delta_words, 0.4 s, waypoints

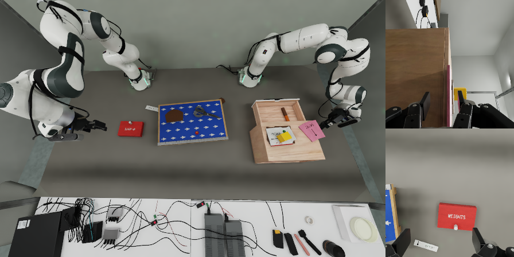R -535 636 224, 3 100 4, -100 3 -6, 89. L 840 850 295, -80 3 -60, -2 -100 -2, 44. Camera 1054, -4 94 33, 100 4 0

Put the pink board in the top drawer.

R right 0 L right 4 up 7 near 5 tipnear 2 cw 1 tipleft 1 close 1
